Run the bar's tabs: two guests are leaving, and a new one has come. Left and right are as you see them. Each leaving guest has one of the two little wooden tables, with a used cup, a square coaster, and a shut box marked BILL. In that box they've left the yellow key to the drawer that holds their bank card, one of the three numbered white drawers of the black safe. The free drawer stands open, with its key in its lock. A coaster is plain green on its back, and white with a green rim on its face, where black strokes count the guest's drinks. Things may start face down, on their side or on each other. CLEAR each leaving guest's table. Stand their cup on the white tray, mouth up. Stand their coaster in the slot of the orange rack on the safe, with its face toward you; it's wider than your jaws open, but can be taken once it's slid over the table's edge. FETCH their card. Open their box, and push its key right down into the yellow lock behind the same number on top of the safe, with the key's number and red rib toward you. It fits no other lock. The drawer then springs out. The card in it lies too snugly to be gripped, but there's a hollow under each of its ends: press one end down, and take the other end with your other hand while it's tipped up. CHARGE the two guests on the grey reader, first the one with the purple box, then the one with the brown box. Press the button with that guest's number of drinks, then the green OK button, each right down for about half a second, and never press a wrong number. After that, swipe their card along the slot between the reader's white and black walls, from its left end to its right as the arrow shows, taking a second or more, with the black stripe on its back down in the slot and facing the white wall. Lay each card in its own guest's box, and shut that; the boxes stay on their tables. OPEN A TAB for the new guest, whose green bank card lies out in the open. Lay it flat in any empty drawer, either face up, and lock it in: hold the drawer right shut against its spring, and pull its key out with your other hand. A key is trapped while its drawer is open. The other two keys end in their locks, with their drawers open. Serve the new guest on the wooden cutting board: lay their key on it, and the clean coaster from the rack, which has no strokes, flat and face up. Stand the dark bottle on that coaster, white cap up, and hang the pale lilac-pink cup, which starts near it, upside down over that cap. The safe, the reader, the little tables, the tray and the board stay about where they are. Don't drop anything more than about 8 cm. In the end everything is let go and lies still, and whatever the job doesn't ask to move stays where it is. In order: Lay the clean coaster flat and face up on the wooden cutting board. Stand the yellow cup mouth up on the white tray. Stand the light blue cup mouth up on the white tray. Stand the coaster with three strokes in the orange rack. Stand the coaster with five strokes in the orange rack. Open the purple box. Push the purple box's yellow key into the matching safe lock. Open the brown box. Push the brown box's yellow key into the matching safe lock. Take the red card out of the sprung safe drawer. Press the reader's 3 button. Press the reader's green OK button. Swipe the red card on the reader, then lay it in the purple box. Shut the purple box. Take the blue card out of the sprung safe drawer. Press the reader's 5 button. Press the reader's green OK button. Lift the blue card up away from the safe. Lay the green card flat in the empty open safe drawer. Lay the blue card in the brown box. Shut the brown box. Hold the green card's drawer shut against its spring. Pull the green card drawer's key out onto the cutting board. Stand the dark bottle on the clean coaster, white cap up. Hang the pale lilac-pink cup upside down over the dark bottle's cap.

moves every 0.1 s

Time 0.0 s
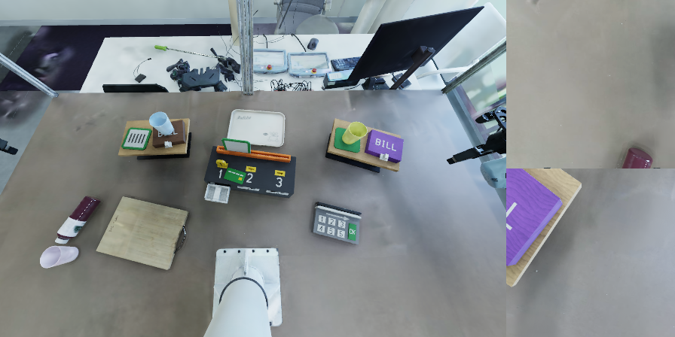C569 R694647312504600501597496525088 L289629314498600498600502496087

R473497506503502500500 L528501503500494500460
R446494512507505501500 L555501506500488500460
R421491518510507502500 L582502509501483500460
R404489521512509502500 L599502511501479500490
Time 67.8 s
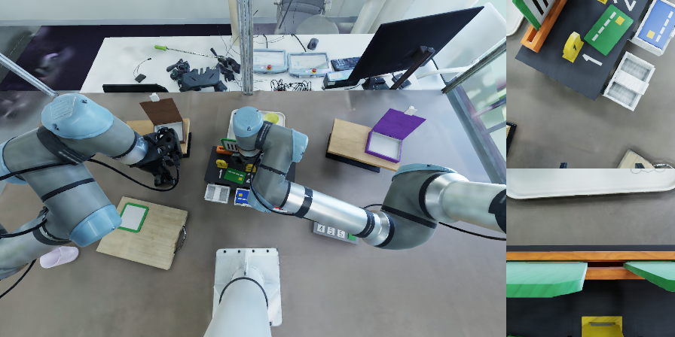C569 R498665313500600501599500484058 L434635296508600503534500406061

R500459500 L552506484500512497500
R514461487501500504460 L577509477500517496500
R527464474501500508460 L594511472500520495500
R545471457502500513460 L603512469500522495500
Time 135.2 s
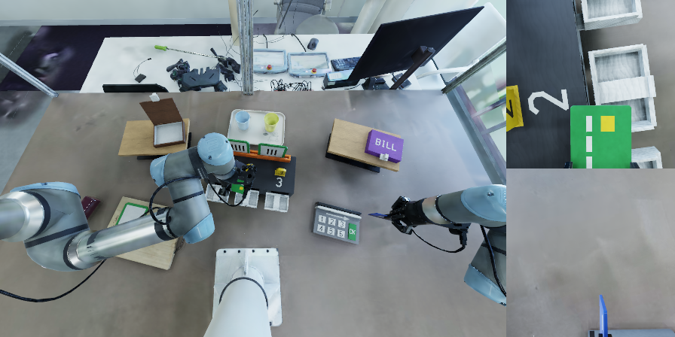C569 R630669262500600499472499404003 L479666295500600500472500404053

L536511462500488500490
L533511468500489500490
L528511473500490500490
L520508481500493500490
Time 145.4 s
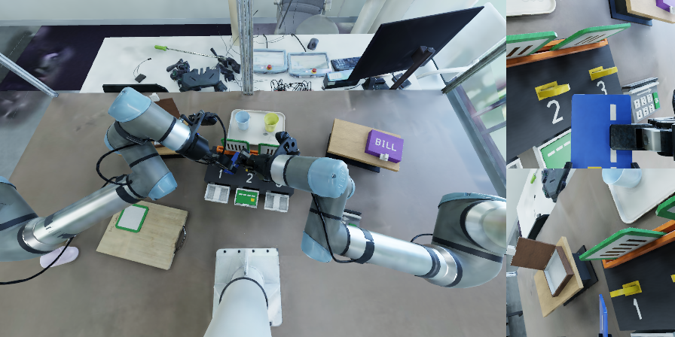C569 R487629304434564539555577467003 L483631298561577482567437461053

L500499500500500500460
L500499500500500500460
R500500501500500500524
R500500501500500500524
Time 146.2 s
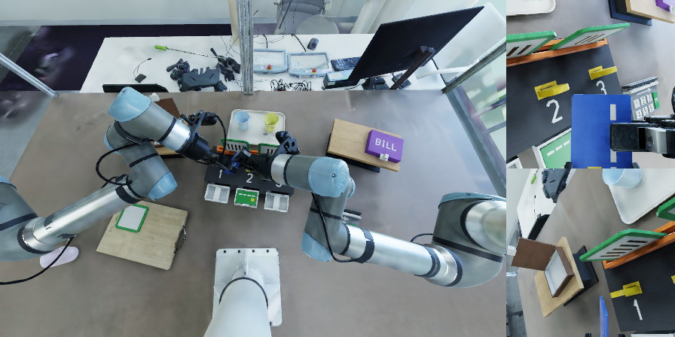C569 R487629305434564540555577467027 L483631298561577482567437461053

R536476476496503499500 L483498510503503501490
R546480469493506499500 L470501519507506503490
R554506460484517498473 L449508532512512506490
R560531452476526497473 L433513543517516509490
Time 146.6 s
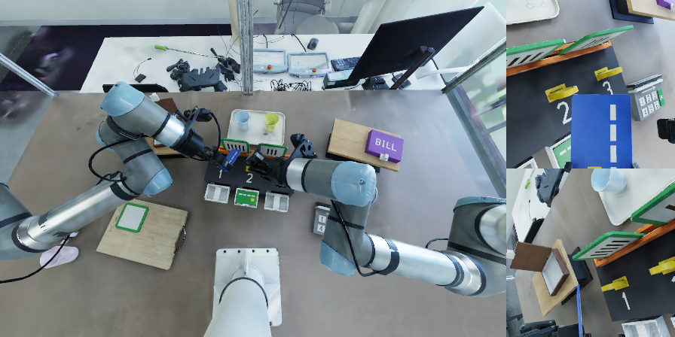C569 R498624298437567539553574460027 L477630302559579483566441455053

R564552447471534497473 L421517551520520511490
R566565443468540496490 L414519555521523513490
R565569444469542496487 L410521557521524514490
R563569445471543495500 L409521558521525514490
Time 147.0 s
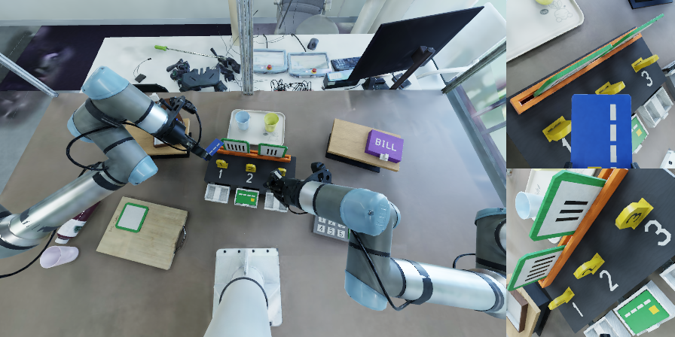C569 R513638285451578538538559428000 L458634315548587488561457434053

R552557454477537496500 L408521559520526515490
R542546463483530496500 L407522560519527515490
R528530475489520497500 L406522560518527516490
R518518484494512498500 L406522560517528517490
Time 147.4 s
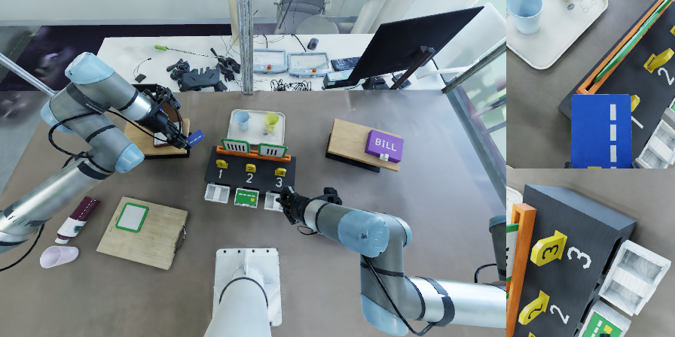C569 R523650276463586536518545412000 L437639329535593494548476416053

R510510491497506499500 L406522559516528517490
R505505495498503500500 L406523559515528517490
R503502497 L411528556512525516490
R501501498 L417533553510522514490
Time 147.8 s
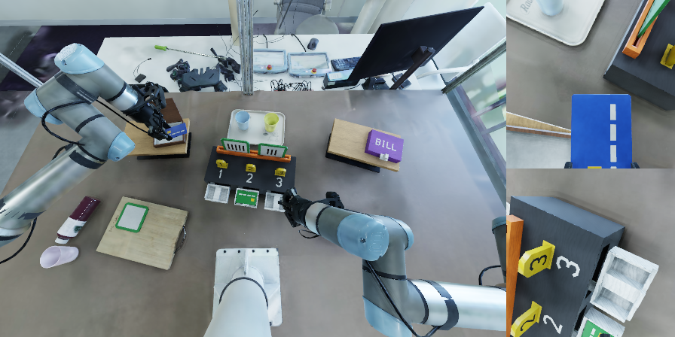C569 R525652274465586536515543411000 L416645343522598500529493405053

L428543547507516511490
L437552542504511508490
L449556534503507505490
L459557528501503503490
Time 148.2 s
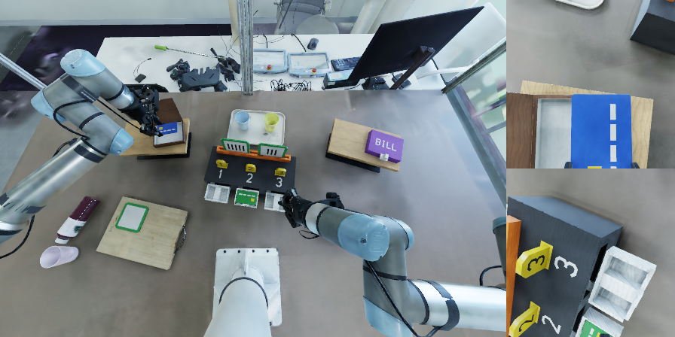C569 R525652274465587536514542411000 L401656354515599502519500402053

L471550519
L481544512
L490536505
L495530502
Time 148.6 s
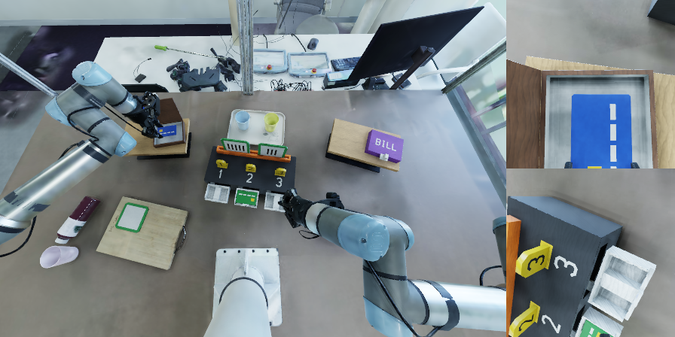C569 R525652274465587535514542411000 L395666358514599503518500402053

L498521501
L499514500
L499509500
L499506499
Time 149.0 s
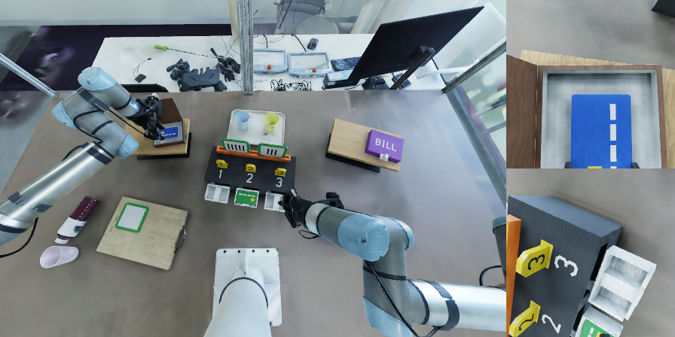C569 R525652274465587535515543411000 L395670358514599503518500402053

L499504499
L499503499
L499502499
hold
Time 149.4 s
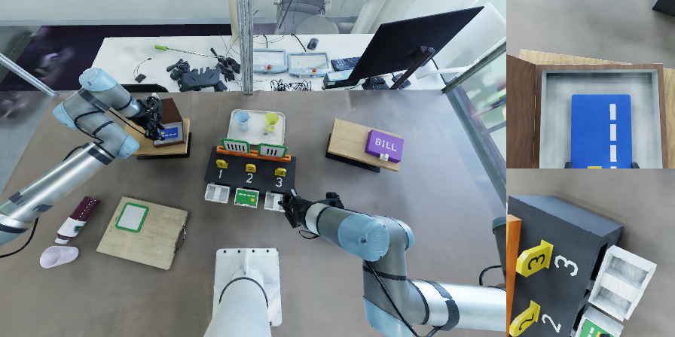C569 R525652274465587536515543411000 L395671358514599503518500402053

hold
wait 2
L500500500500500500514
L500500500500500500511
L500484500500500500511
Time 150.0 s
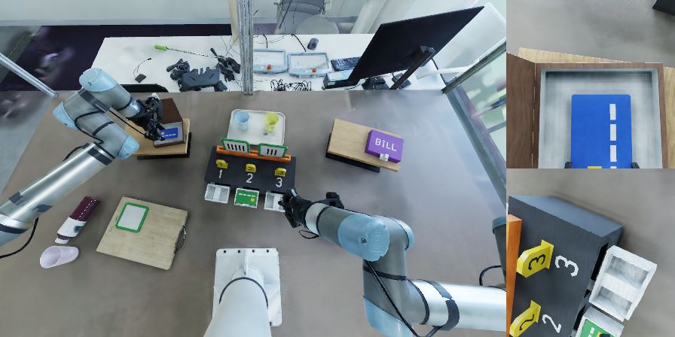C569 R525652274465587536514543411000 L395671358514599502518500402054

L500469500500501500511
L498448505506500503509
L496432511512500506500
L493417519521499511460
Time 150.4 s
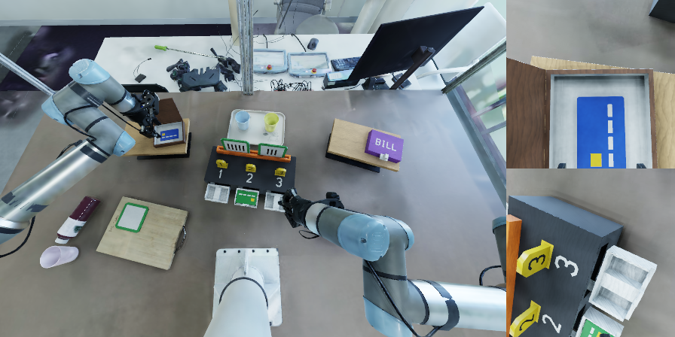C569 R525652274465587536514543411000 L395661358511599506518504402064

L490407526528498515460
L487409537530498517460
L485415547530497516490
L483437565522498512460
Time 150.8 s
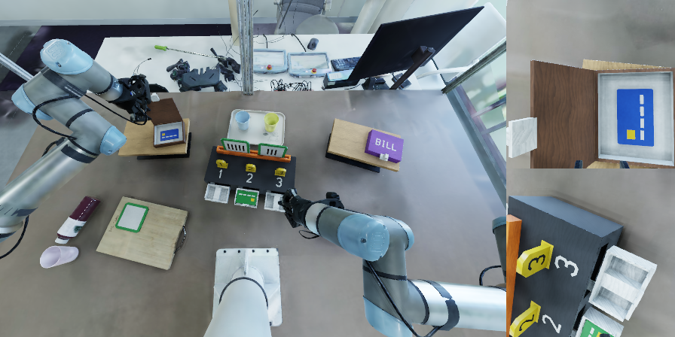C569 R525652274465587536514543411000 L392641366498596529517528406030

L483457581515499508464
L485485576509499505476
L487508568505500502476
L492522543503500501486
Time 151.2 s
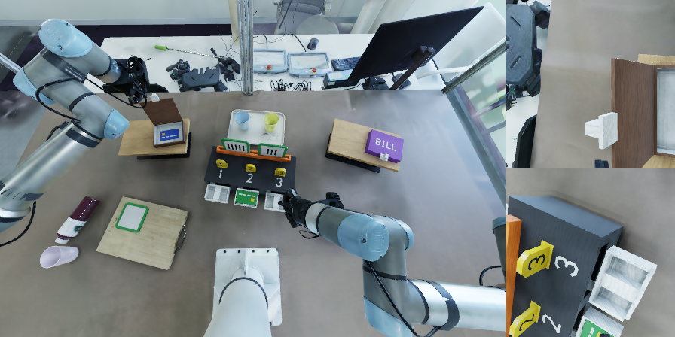C569 R525652274465587536514543411000 L388636383493592538517538409001

L496531521
L501525498
L506518481
L507510469
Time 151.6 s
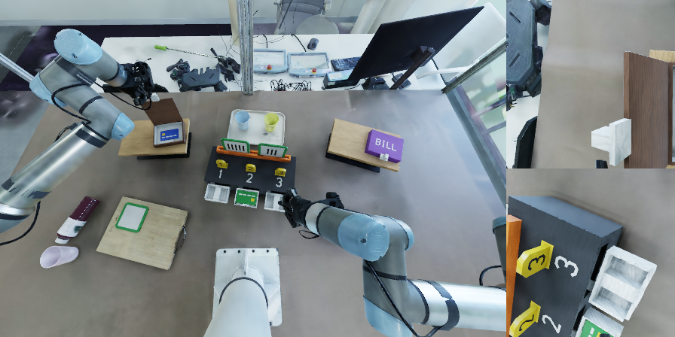C569 R525652274465587536514543411000 L388642385493592539517539410000

L508504462
L510502452
L511502445
L512507439
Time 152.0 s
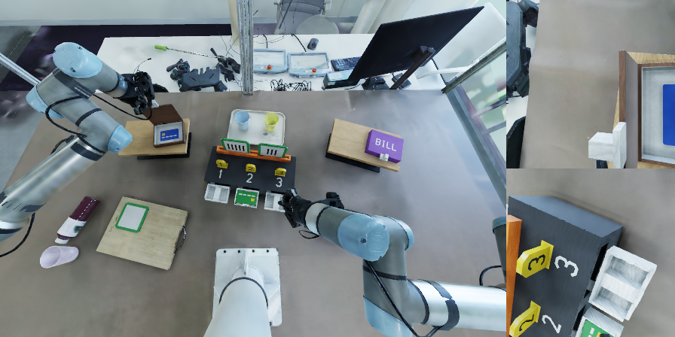C569 R525652274465587536514543411000 L390643375493592539516539410000

L513513436
L512523438
L512531441
L510540448
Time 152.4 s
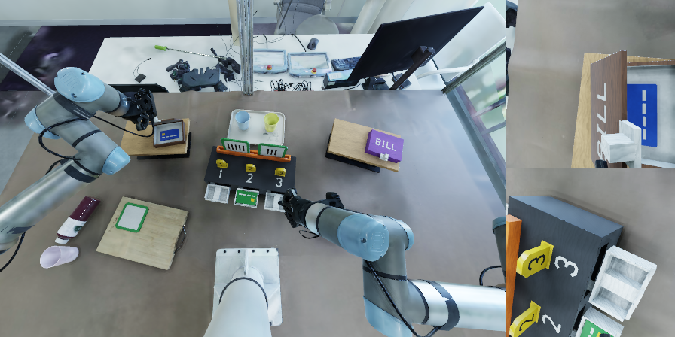C569 R525652274465587536514543411000 L392648360493592539517539410000

L510547455
L508548465
L506547474
L505539483
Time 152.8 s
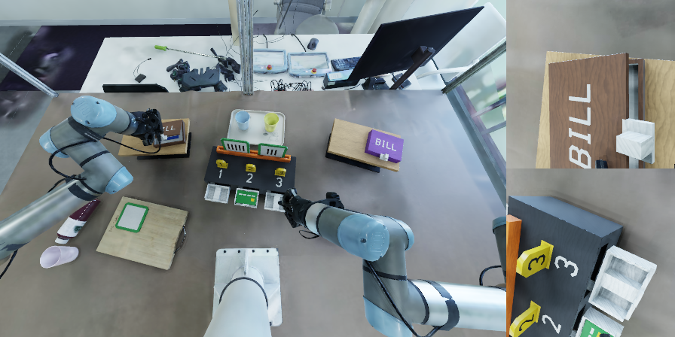C569 R525652274465587536514543411000 L394659351493592539516539410000

L502531489
L502522494
L501516497
L501510499
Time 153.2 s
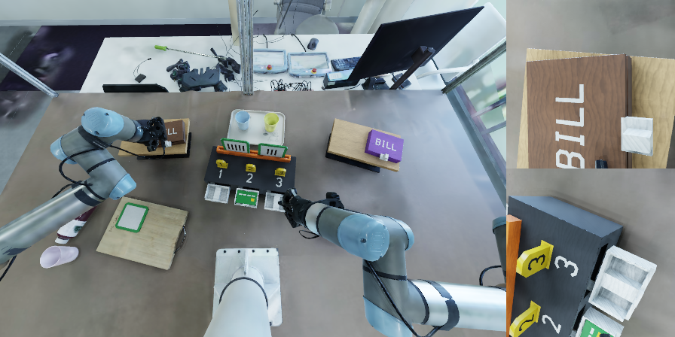C569 R525652274465587536514543411000 L394665349493592539516539410000

L501506499
L501503500
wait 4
R481513490499501501500 L500481500
R461527480497501503500 L500461500
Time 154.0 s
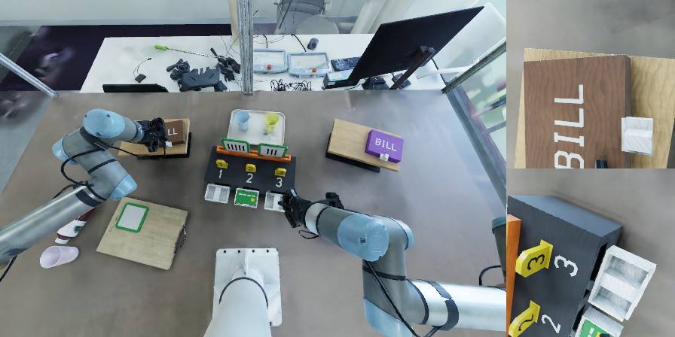C569 R524653273465587535514542411000 L395665349493592539516539410000

R443540470495502505500 L503438498500499499500
R431548464493502506500 L506420499
R432551471494502505500 L531433490501491495540
R437552480495502504500 L553450482502484491540
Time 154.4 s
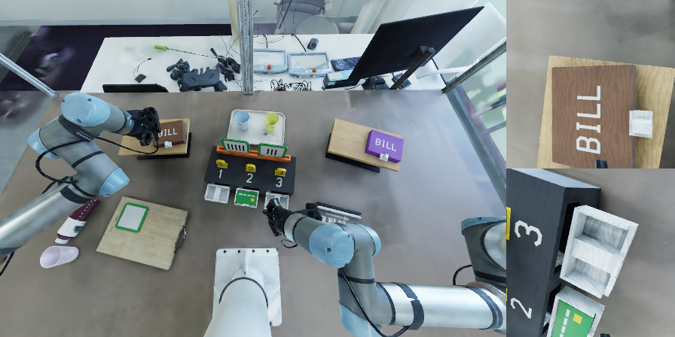C569 R510663266462587532511539408000 L397650348493592539519539410000

R446551494497501503500 L576471474503477487540
R454551505 L593487468504472484540
R465543510 L603496465504469482540
R473535512 L608501463504468480531
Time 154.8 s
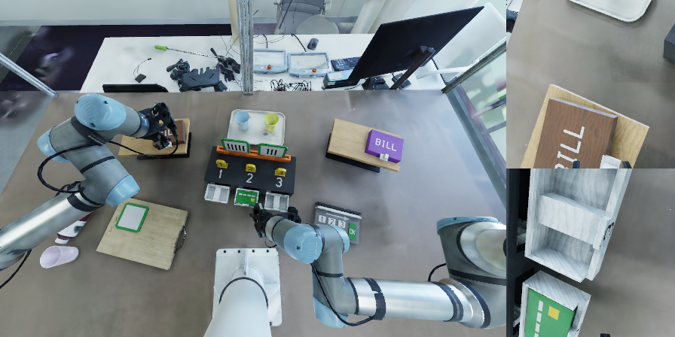C569 R499674266460587530510537408000 L413646342495592540539538416040

R483523510 L610503462504467480518
R490514507 L611504461504467479518
R494507504 L612505460504467479508
R497503502 L612505460503467479500
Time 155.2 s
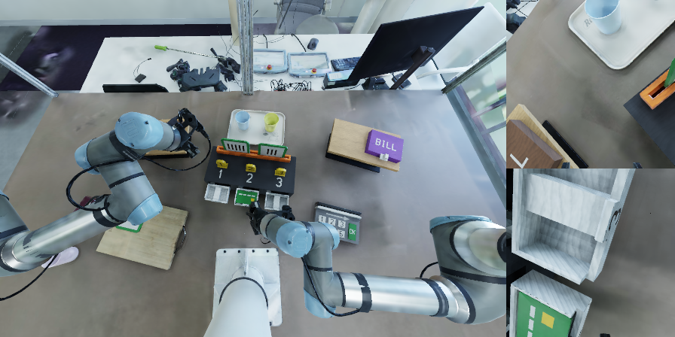C569 R495680268460587530510537408000 L443647332500591542569531435058

R498501501 L612506460502467479500
L611506461502467479500
L611506461502467479500
L611505461501467479500
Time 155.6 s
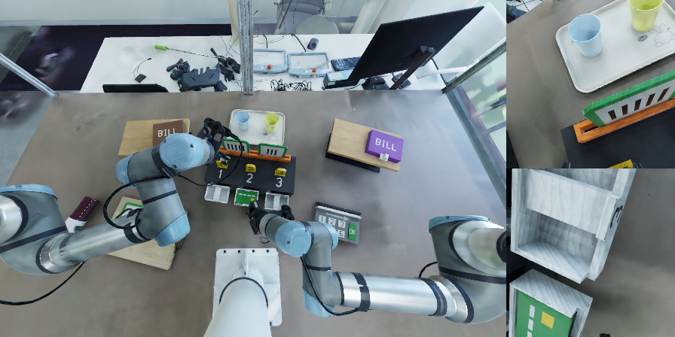C569 R495680268460586530510537408000 L469649322503590544588518457058

L607508463501469479500
L602510464501471480500
L576515474500478485500
L552520483500486490500
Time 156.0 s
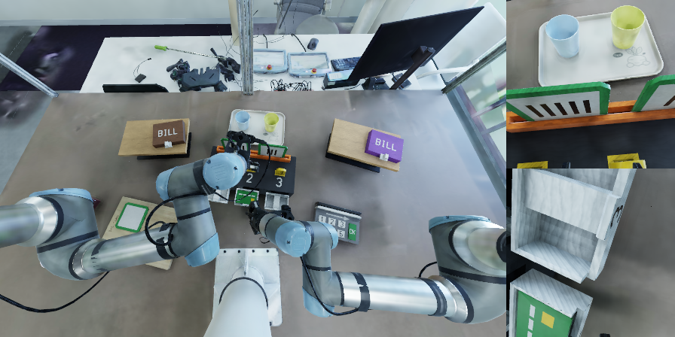C569 R495680268460586530510537408000 L490651315506589546597505478058

L530516491500492494500
L516512496500496497500
L508506499
L505503500
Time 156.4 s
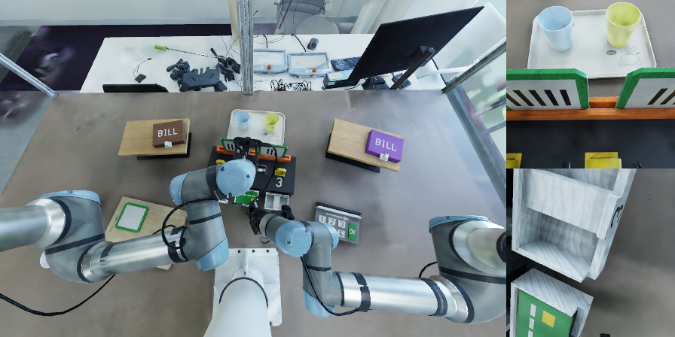C569 R495680268460586530510537408000 L497655312507588546599500484058

L503500500
L503499500
L502499500
hold
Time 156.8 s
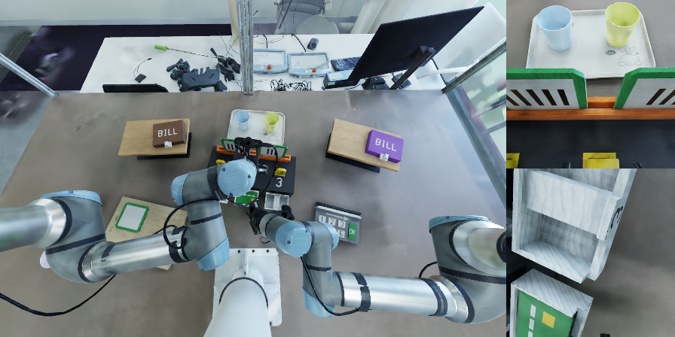C569 R495680268460586530510537408000 L498655312507588546599500485058

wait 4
R501500506 L500508501
R502501511 L500515503
R502501518 L500523504
R503500523 L500528505
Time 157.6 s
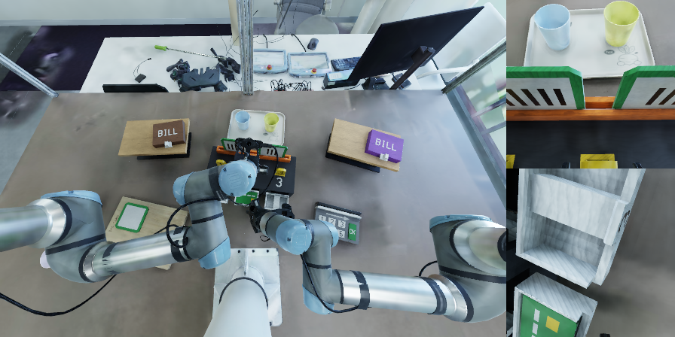C569 R495680270460587530510537408000 L499658313507588546599500485058

R503499530 L499529505
R504499535 L499528505
R505499539 L499522504
R506499542 L499515502
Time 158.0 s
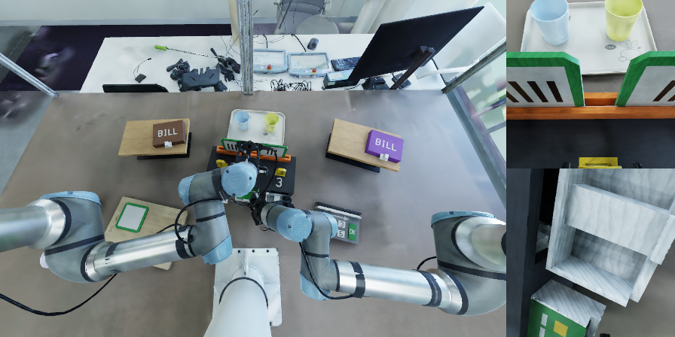C569 R496680276460587530510537408000 L499663314507588546599500484058

R506499543 L499509501500500500460
R506499543 L498504500500500500460
R505499535 L498502500500500500460
R504499526 L498502500
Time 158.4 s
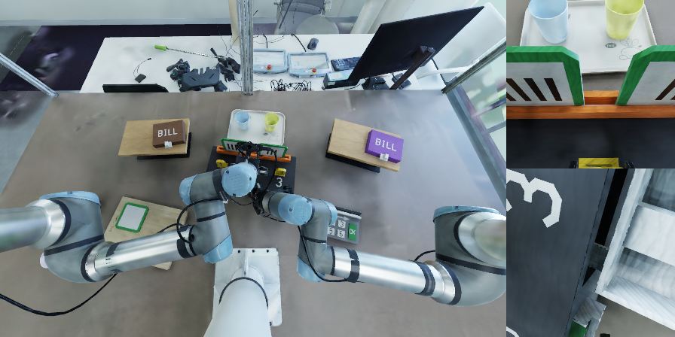C569 R498680287460587530510537408000 L499665314508588546599500484042

R503499518 L498501500500500500460
R502499513 L499501500500500500461
R501499509 L499501500500500500461
R501499506 L499501500500500500461
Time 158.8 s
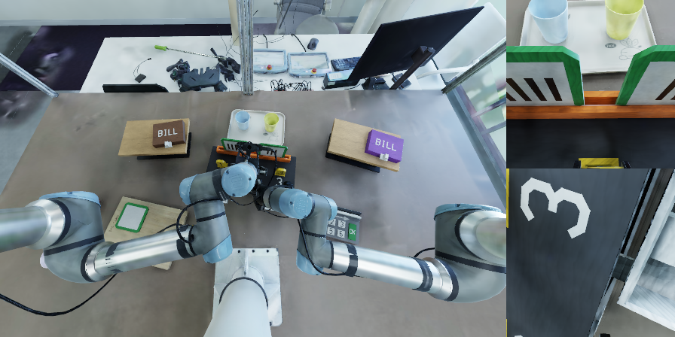C569 R498680290460587530510537408000 L499665314508588546599499484038

R500499504
R500499503
R500499502
R500499502
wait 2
R500499502
R500499503
R500499503
R500499503
R500499503
R500499503
R500499503
R500499503
R500499503
R501499503
R501499503 L499500501
R501499503 L500499502
R501499503 L500496502
R501499503 L500492502
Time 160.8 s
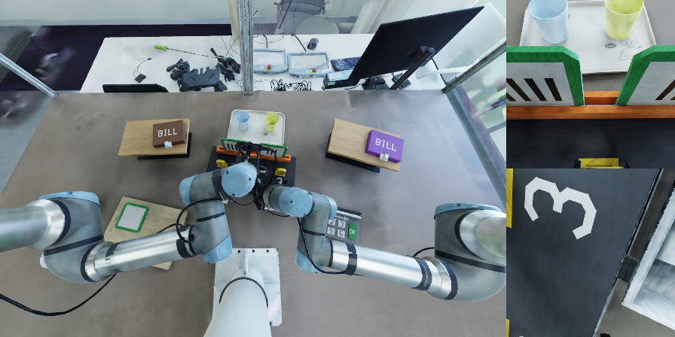C569 R498680290460587530510536407000 L499665314508588546599499484038

R501499503 L500486502
R501499503 L500481502
R501499503 L500475502
R501499503 L500472502
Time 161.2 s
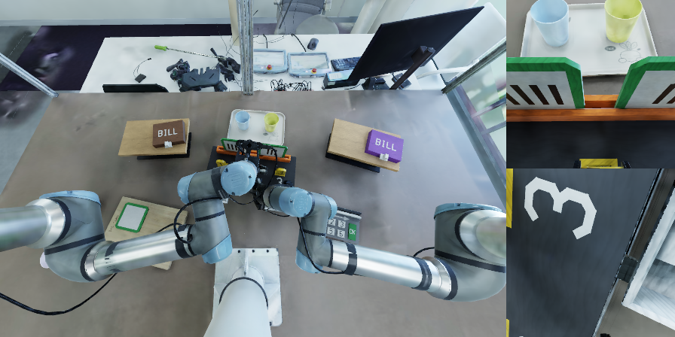C569 R498680290460587530510536407000 L499661314508588546599500484038

R501499503 L500469502
R501499503 L500468502
R501499503 L500469502
R501499503 L500471502
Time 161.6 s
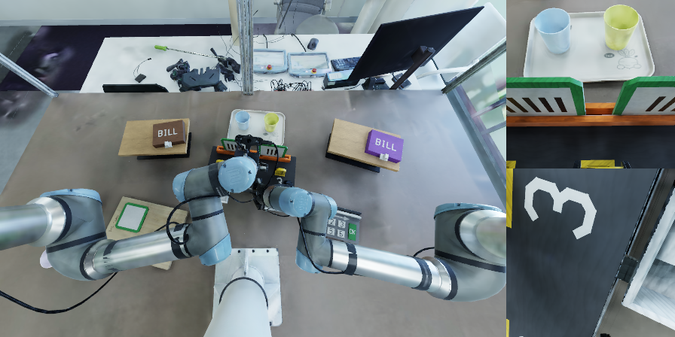C569 R498680290460587530510536407000 L499655315508588546599500484038

R501499503 L500479502
R501499503 L501485501
R501499503 L501491501
R501499503 L501494501
